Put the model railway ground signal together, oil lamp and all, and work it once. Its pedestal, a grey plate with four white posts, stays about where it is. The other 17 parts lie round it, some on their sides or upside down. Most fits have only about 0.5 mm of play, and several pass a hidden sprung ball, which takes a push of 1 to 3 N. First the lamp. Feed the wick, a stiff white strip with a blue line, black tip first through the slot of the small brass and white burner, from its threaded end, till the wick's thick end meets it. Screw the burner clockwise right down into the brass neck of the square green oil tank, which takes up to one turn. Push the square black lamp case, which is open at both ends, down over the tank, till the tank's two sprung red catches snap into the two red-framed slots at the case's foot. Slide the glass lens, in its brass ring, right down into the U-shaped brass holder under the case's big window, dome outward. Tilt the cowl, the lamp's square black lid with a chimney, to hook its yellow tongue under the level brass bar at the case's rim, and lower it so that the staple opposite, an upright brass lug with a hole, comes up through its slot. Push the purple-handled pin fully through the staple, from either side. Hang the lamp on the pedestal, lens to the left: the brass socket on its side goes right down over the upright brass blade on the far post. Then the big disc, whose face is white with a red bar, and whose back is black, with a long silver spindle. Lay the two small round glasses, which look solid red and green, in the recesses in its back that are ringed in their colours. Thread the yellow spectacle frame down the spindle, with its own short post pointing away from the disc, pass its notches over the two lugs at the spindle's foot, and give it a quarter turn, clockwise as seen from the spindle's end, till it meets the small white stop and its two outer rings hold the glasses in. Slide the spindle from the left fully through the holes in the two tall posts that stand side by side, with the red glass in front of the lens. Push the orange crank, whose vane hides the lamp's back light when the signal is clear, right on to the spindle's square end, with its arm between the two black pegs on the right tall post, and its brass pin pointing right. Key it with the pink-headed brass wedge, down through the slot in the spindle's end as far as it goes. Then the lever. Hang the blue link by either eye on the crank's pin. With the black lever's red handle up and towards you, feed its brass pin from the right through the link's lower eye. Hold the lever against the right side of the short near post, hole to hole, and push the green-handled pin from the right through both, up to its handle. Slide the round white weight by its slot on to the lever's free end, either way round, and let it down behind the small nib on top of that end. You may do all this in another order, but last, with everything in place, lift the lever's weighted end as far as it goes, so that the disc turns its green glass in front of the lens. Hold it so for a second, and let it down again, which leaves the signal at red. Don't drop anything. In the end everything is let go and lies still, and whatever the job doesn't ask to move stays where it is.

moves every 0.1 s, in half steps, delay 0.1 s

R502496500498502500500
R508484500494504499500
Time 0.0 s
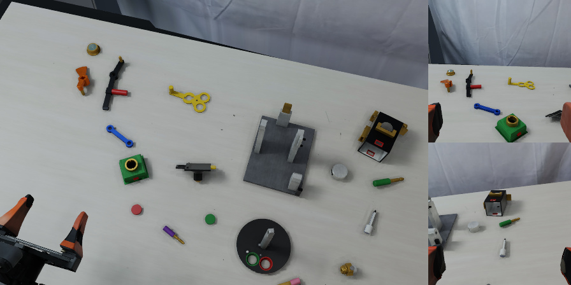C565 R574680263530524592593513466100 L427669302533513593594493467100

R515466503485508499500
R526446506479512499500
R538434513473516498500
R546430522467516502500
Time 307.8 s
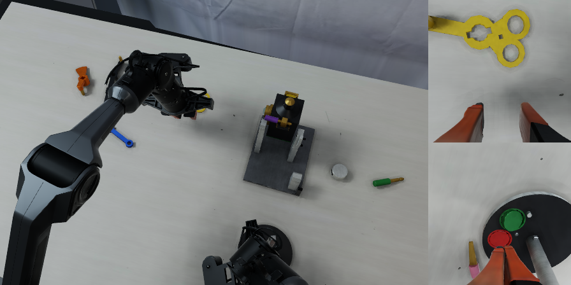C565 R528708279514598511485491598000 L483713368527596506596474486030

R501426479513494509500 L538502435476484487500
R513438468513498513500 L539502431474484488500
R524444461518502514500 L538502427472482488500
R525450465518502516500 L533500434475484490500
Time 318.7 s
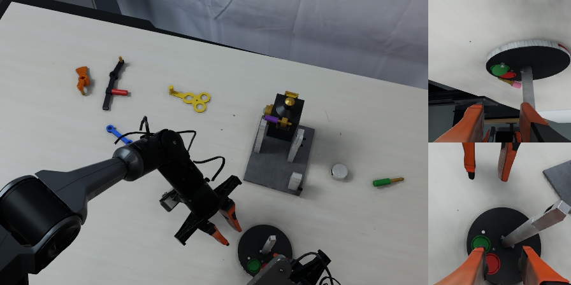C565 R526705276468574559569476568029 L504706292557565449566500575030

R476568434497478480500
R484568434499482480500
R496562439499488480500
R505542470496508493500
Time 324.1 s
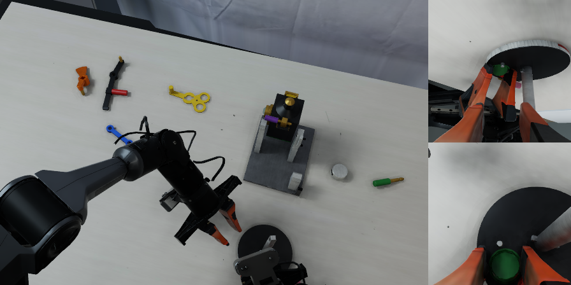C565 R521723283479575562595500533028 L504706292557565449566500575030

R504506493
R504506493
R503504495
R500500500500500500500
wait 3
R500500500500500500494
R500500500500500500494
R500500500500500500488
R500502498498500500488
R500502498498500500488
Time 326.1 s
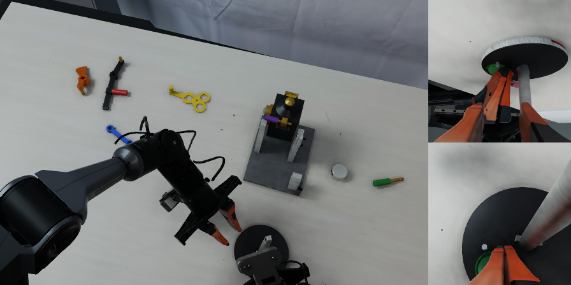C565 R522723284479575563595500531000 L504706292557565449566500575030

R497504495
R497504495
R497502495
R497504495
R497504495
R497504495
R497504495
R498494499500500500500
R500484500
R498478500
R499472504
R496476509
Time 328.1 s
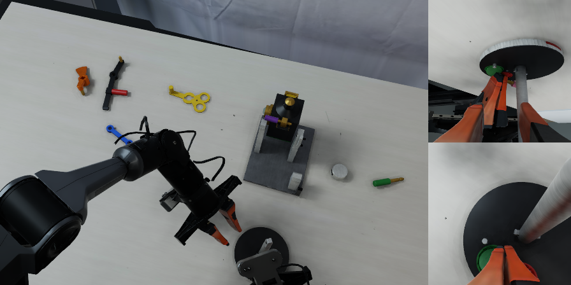C565 R522721281480577560595499532000 L504706292557565449566500575030

R497490511505502503500
R499496506
hold
hold
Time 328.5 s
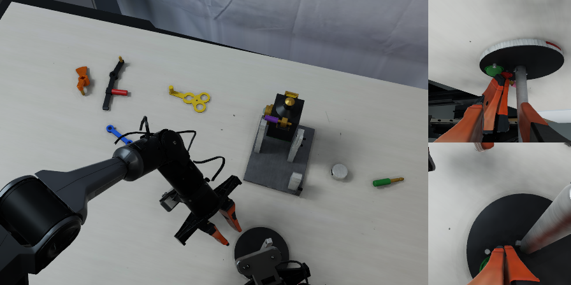C565 R521720283479575562595500532000 L504706292557565449566500575030

hold
R500496498500500500536
R497494497500500500536
R495492497500500500524
R492492494500498498505
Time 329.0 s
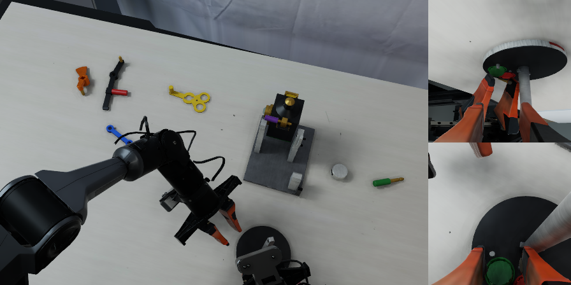C565 R522719283479575563595500531035 L504706292557565449566500575030

R492492492
R490494492
R494498491
R494502491
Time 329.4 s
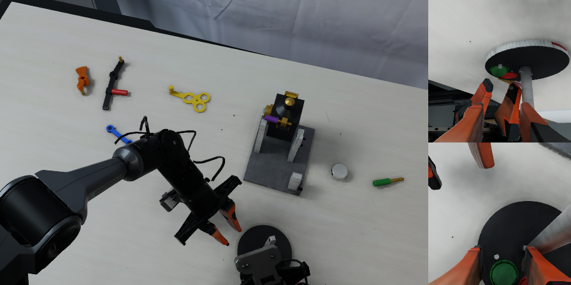C565 R521717284480574564595499530035 L504706292557565449566500575030

R496504491
R496504491
R496504491
R496506491
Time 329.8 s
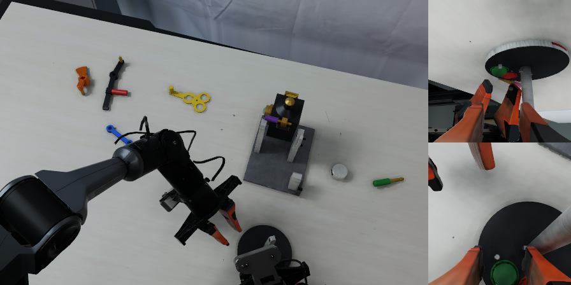C565 R520717283480574564595499531035 L504706292557565449566500575030

R496504493
R499504496
hold
hold
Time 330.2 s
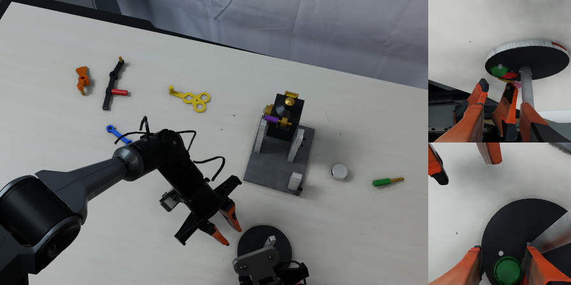C565 R520717283479575563595499532035 L504706292557565449566500575030

hold
R505490497501502498505 L488476511505496497500
R509480496503502497505 L478452520509490494500
R514474490 L467436524512486491500
R516474488503502495500 L459432524514484490500
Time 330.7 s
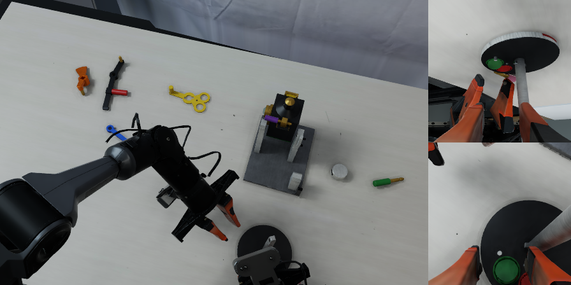C565 R521713282480574565595498531040 L501697295563565456562492578030

R515482486 L463444519512486491500
R516488482 L463448515513488493500
R514490480 L464454513511488493500
R511492479 L465458510511488493500
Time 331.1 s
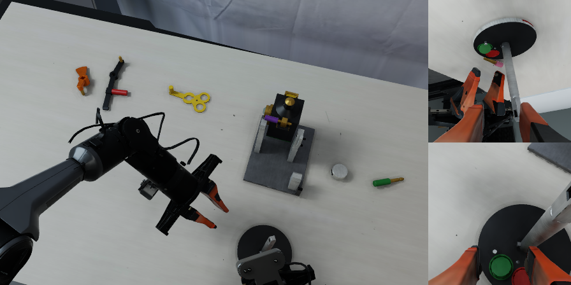C565 R522710281481573566595497530040 L496687298569564466556483581030

R510496481 L471466507509490494500
R509494477 L483482504505494497500
R508492475496500499500 L490496502
R508492475 L496504501
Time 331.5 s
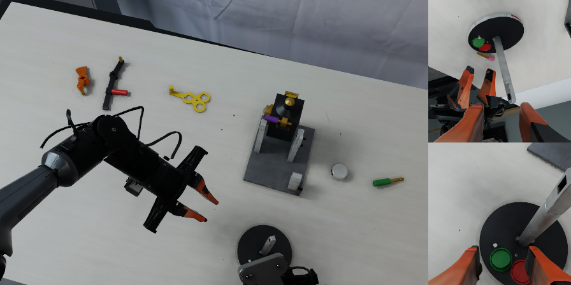C565 R523708279481573566595497531040 L493684298571563470553479582030

R506496476494498499500 L496506501
R505498476496496499500 L498506500
R503500477496496499500 L498506500
R503500477496496501500 L498504500
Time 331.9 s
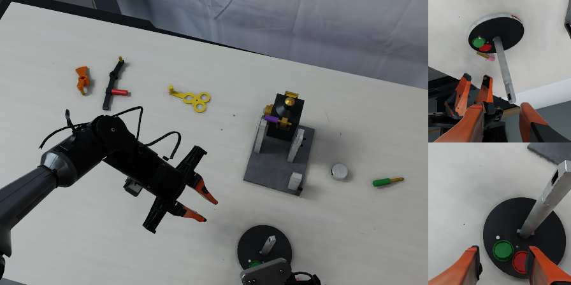C565 R523706275480574564595499531040 L493684298571564470553480582030

R504500481
R504502485
R503504489
R504506493
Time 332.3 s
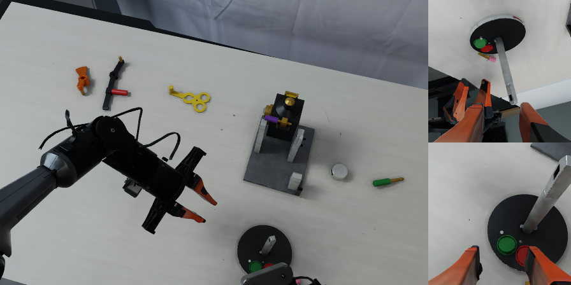C565 R523705274479574564595500532040 L493684298571564470553480582030

R505506495
R505506495
R505506495
R503506495
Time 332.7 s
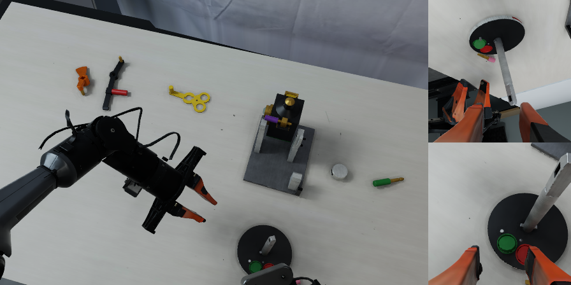C565 R523705274479574563595499532040 L493684298571564470553479582030

R503504497
hold
hold
hold
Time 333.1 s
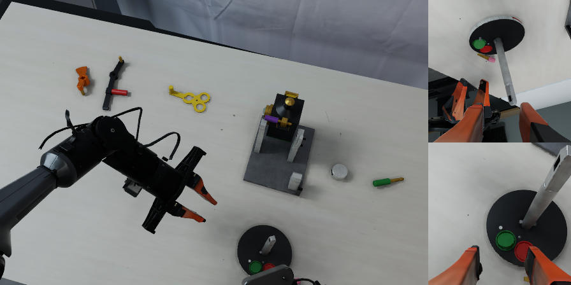C565 R523706273479575563595499532040 L493684298571564470553479582030

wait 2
R491476513506500509500 L504480507506496499470
R481452525512502516500 L505460513513492495470
R477430534518502522500 L518474506508484500486
R477416541521504526500 L531496499501480506500
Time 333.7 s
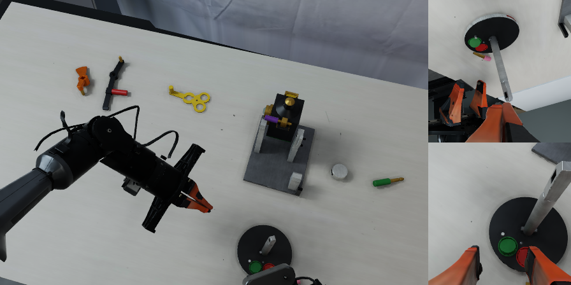C565 R521699276474569568595504532040 L494681299573564477548475584000

R477412541521504526500 L539516491494476510500
R484410543520504524500 L541530482491476513500
R490408544520504524500 L538536478489476513500
R494408543522504523500 L538538478489476513500
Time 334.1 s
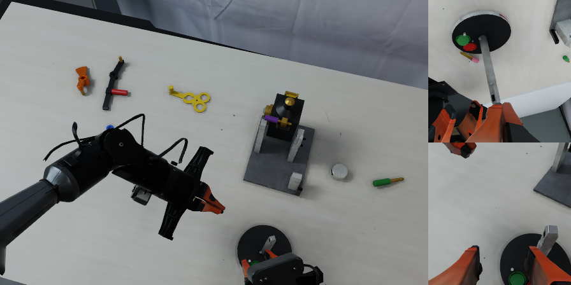C565 R518686283467557575594514531040 L501684296572567484537481591000

R495434530516502517500 L523528486492482510500
R502434533516504515500 L523532484492482510500
R509426537515506513500 L526540479493480512500
R513412544518508516500 L533546474491476513500
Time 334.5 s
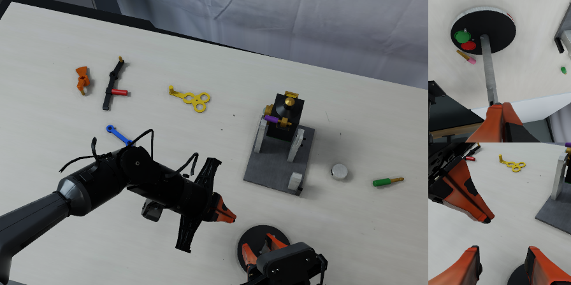C565 R518676288464548580593519531040 L506688292571570490527487595000

R510434535515506511500 L524538480492484510500
R518438533513506511500 L522538480492482510500
R527434537514508509500 L524542473492480510500
R537420542517510510500 L530548470492476510500
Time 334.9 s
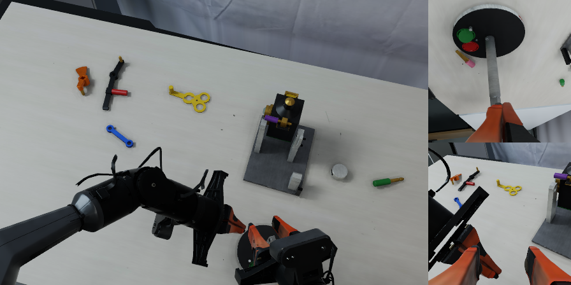C565 R521668293464542584593522529040 L510691288569572494518491598000

R526440531512506507500 L521540476494482510500
R540476527502510501500 L524544472494480508500
R554506528493512496500 L530552462494476508500
R556514528491512496500 L528552462494476508500
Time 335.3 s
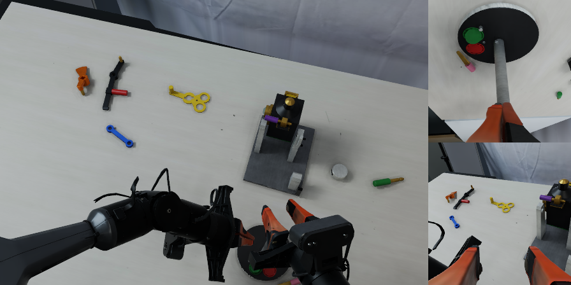C565 R529663298469539587595523523040 L516698281567574501505495600000

R534510521491508498500 L523564466492480510500
R513502513496504499500 L517568475495486512500
R503496512 L511570479495490512500
R502494510 L508560482495492512500
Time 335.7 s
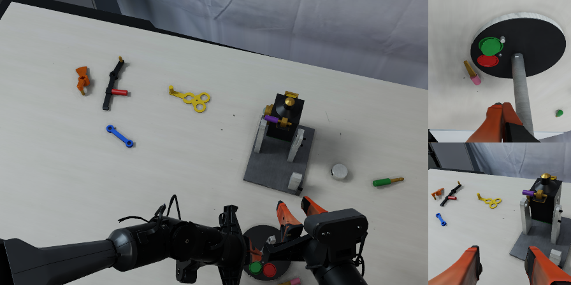C565 R532665298471542586595523521040 L518707277563578504496498600000

R502494510 L509550487496496507500
R502494510 L511542493497498505500
R502496508 L512534497
R501498506 L512528497
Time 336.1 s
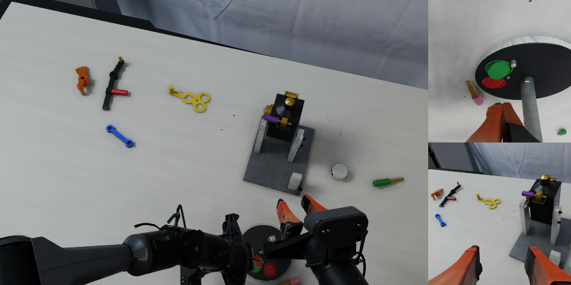C565 R532664299471542586595523521040 L519713276561579504494500600000

L512524497
L512522497
L513522495500502502500
L513522495
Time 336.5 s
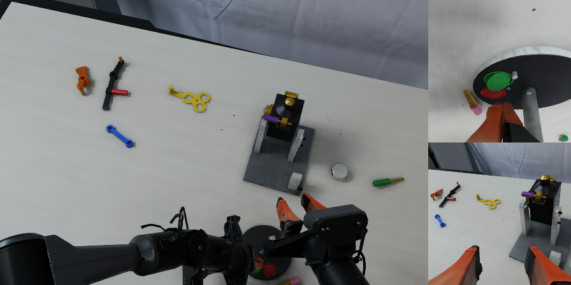C565 R532664300471542586595523521040 L520716276560580504494500600000

L512516497
L510510498
L508506498
L508504498
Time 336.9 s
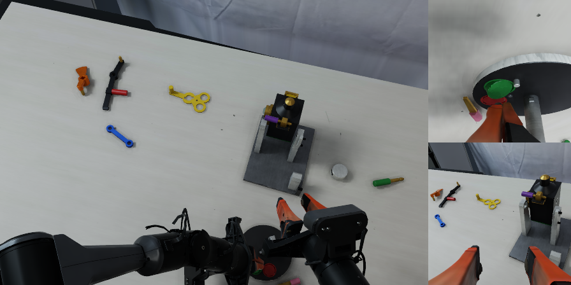C565 R532664300471542586595523521040 L520717276560580504494500600000

L508504498
L507504496
L505504497
L503502497
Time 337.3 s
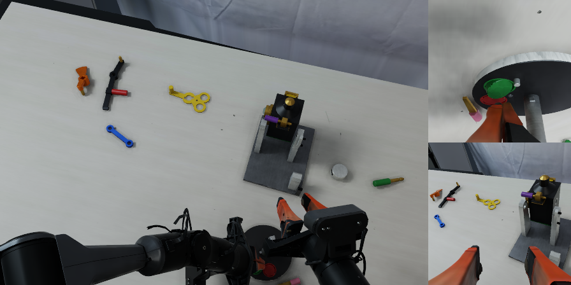C565 R532664300472542586595523520040 L521717276560580503495500600000

hold
hold
hold
hold
L500502500
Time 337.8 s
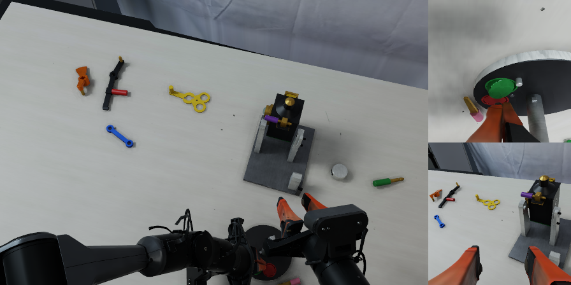C565 R532664300472542586595523520040 L521717276560580503495500600000

L500504500
L500504500
L500504500
L500504500
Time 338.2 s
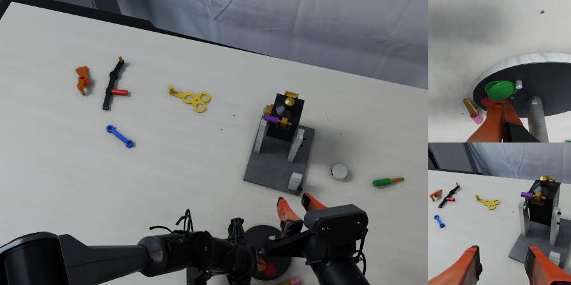C565 R532664300472542586595523520040 L521718276560580503495499600000

L500506500
L500506500
L500504500
L500504500
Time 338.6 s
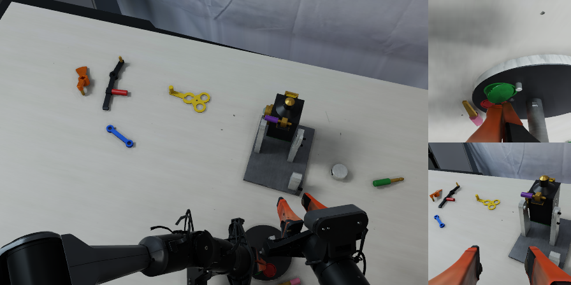C565 R532664300472542586595523520040 L521719276560580503495499600000

hold
L498504500
hold
L498504499
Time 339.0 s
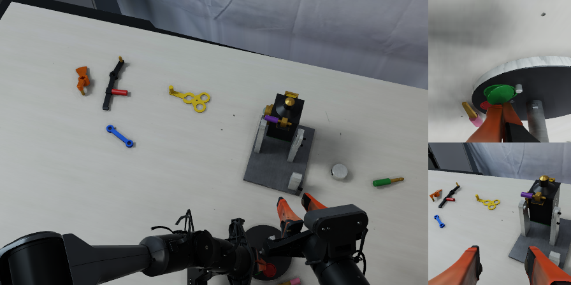C565 R532664300472542586595523520040 L522719276560580503495499600000

L498506499
L498506499
L496504499
L496504499
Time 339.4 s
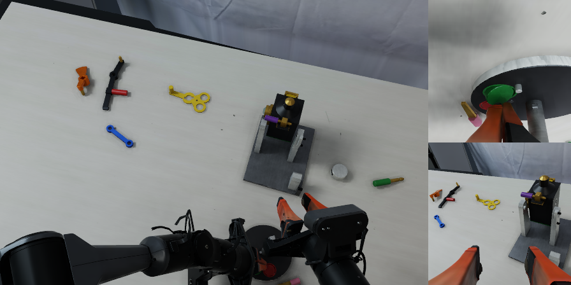C565 R532664300472542586595523520040 L522719276560580504495499600000

L496504499
L496504499
L496504499
L496504499
L496502499
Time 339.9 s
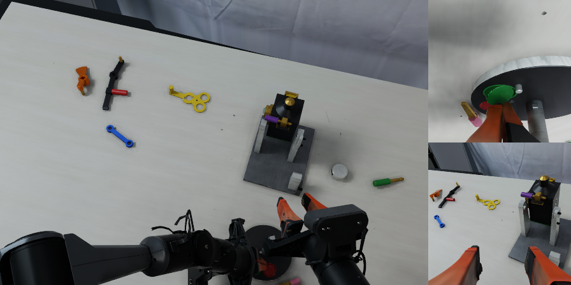C565 R532664300472542586595523520040 L522719276560580504495499600000

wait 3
L500502498
hold
L501502498
L501502496
L503502495
L502502493
L503502495
L503502495
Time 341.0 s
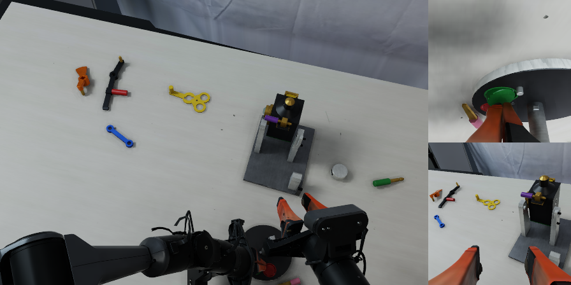C565 R532664300472542586595523520040 L522719276560580504495499600000

L503502495
L503502495
L501500496
hold
hold
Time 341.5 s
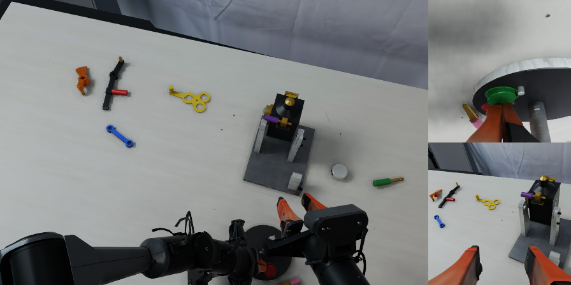C565 R532664300472542586595523520040 L522720276560580504495499600000

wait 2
L501502498
L501502498
L500504498
L500504498
L498504500
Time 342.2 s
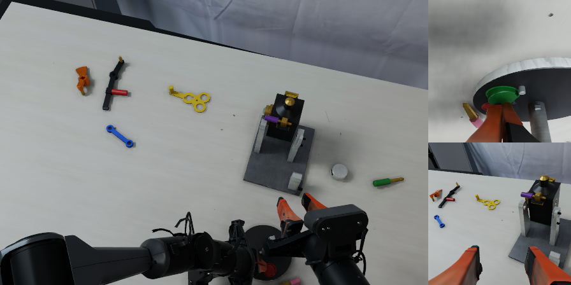C565 R532664300472542586595523520040 L522719275560580504494499600000

L497506503
L497506503
L495506503
L495506503
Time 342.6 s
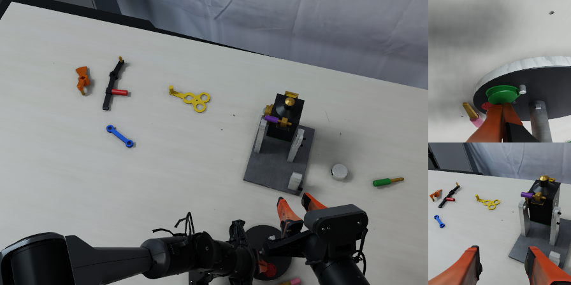C565 R532664300472542586595523520040 L522719275561579504495499600000

L495506503
L495506503
L495506503
L494506501
L494506501
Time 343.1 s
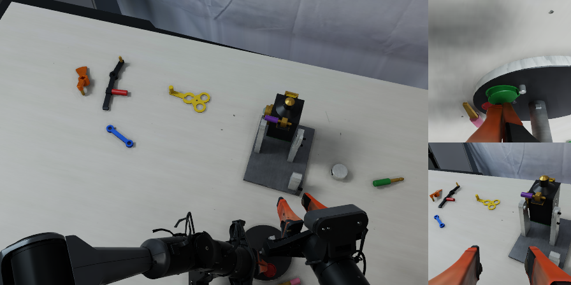C565 R532664300472542586595523520040 L522720275561579504495498600000

L496506501
L496504499
L500496500
L500496500
